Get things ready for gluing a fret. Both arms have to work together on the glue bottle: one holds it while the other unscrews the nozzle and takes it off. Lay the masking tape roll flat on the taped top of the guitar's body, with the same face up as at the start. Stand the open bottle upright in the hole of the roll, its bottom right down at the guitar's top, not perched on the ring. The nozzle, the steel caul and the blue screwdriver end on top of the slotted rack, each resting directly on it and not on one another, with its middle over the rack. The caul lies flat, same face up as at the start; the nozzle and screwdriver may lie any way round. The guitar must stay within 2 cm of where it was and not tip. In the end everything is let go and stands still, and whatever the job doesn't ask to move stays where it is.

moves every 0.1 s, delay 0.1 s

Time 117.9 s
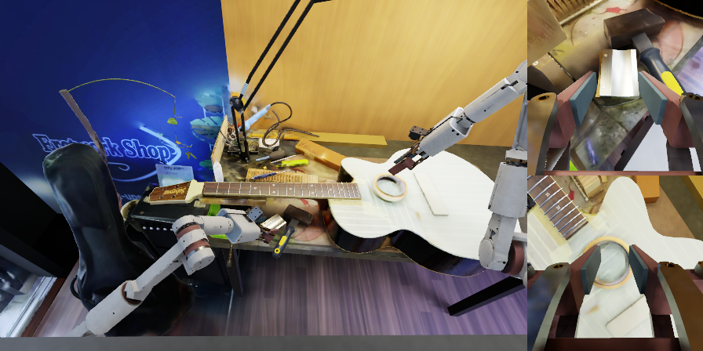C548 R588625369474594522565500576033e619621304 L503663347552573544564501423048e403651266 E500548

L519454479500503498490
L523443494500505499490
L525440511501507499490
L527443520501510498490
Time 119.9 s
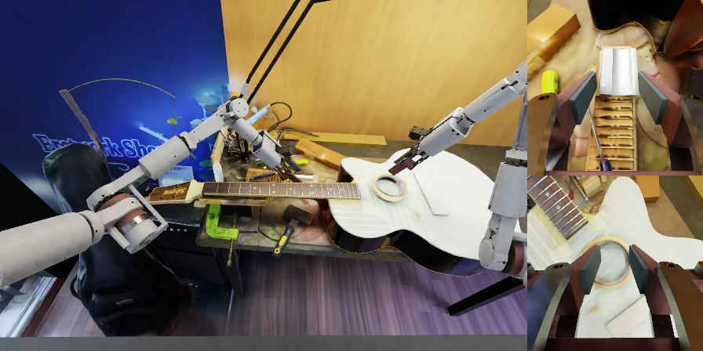C548 R588625369474594522565500576033e619621304 L528657389569573495491501400048e423601321 E500548

L500503501
Le497494503
Le496495503
hold
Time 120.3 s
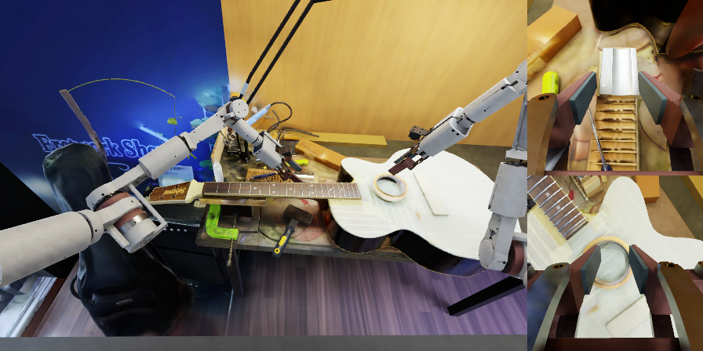C548 R588625369474594522565500576033e619621304 L529657389570572495492501400048e423601322 E500548

hold
hold
L500499500500500500514
L500499500500500500511
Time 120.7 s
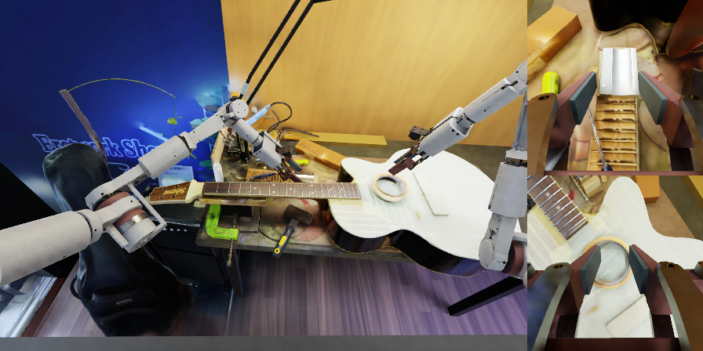C548 R588625369474594522565500576033e619621304 L529657389570572495492501400048e422601322 E500548

L500499500500500500509
hold
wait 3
L499488500
L497478500
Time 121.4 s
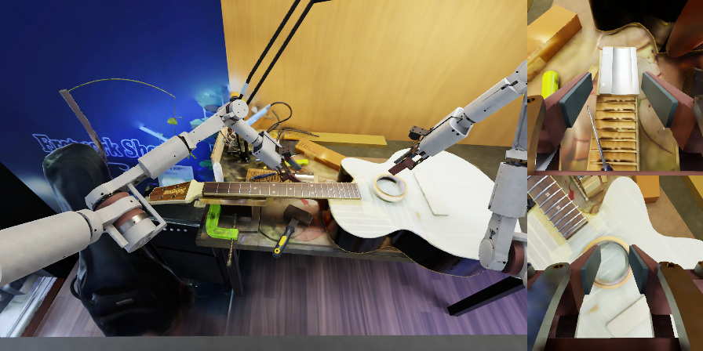C548 R588625369474594522565500576033e619621304 L528656389569572495492500400057e421600322 E500548

L490464502
L483454502501502501500
L471467503509513508500e485471514
L461483503517523514500
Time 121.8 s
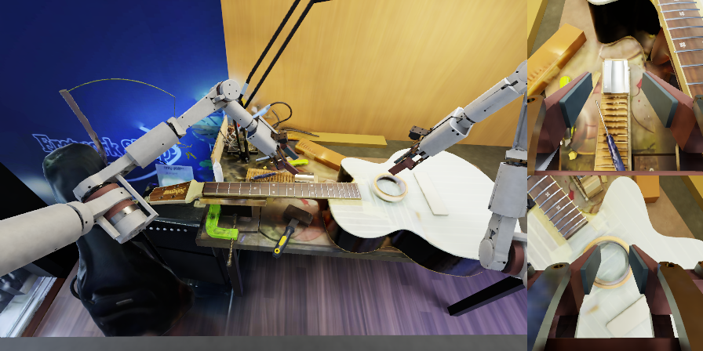C548 R588625369474594522565500576033e619621304 L523643389567574493486503401057e417595325 E500548

L454490504518525515500
L451493505517524515500
L450494505517524515500
L450494504518525515500
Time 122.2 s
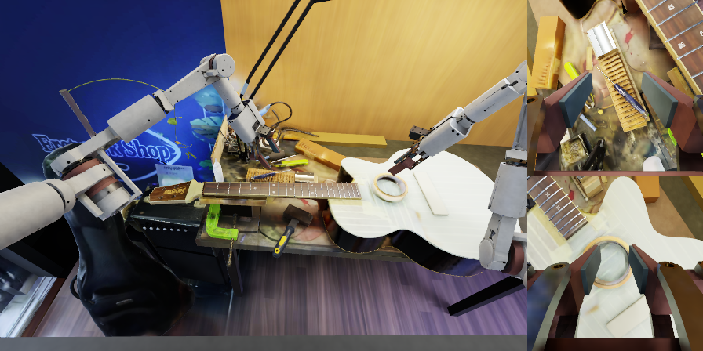C548 R588625369474594522565500576033e619621304 L503639390545589493447520417057e411584330 E500548

L449496504518525515500e481503500
L449497504517525516500e481511497
L451499502514526516500
L448502503511527517500
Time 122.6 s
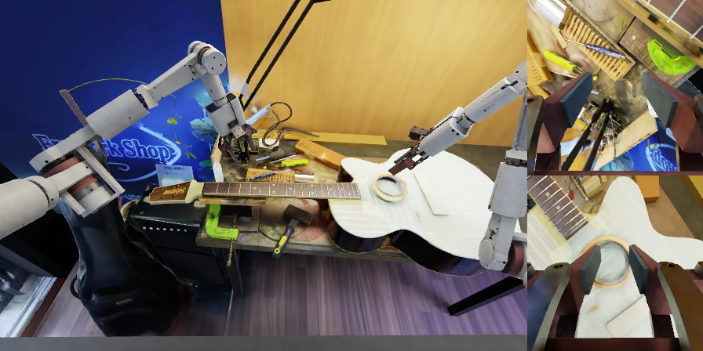C548 R588625369474594522565500576033e619621304 L480636392522597505415522452057e402584330 E500548

L450502504510524516500e483509496
L454502503509522514500e486518493
L470504500506515510500
L480502501504509507500
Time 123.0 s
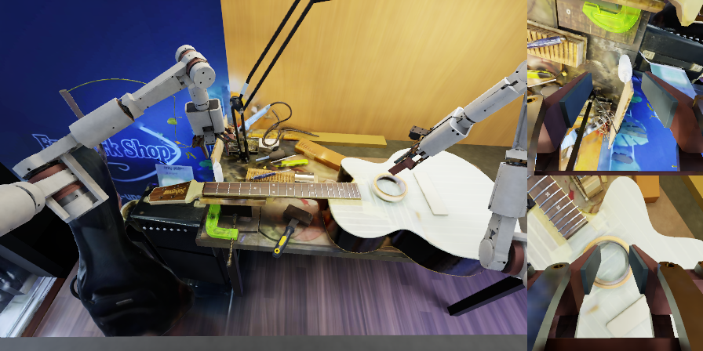C548 R588625369474594522565500576033e619621304 L460637393502599515401504488057e395586329 E500548

L490500501501505503500e500509497
L497500500e505509497
L503501499
hold
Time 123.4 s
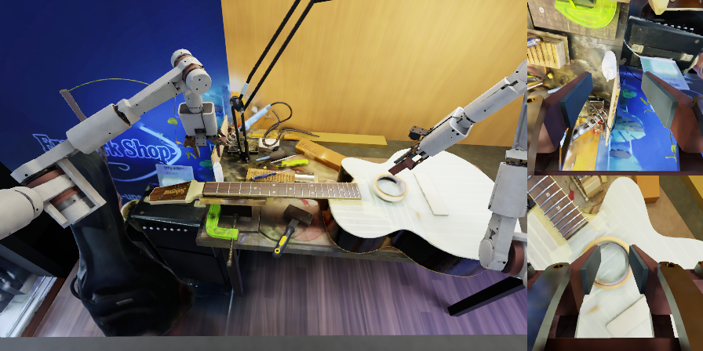C548 R588625369474594522565500576033e619621304 L455638394498598518400499494057e393589328 E500548

hold
hold
hold
L503501505495501500474
L506503511490502499474
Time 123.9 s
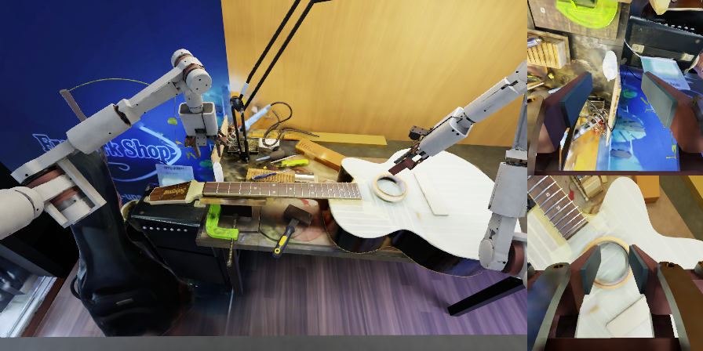C548 R588625369474594522564500576033e619621304 L455639394498599515400499494053e395588329 E500548

L507507511489502500484
L507509511490502500500e537485504
L505513506495501499500e524499500
L504517501
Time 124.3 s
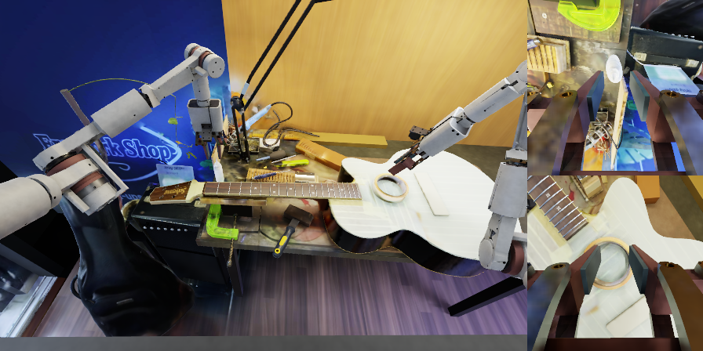C548 R588625369474594522565500576033e619621304 L458643398499600501400499498031e406583331 E500548

L500519500
L499519499
L499517499
L500516500e506509497
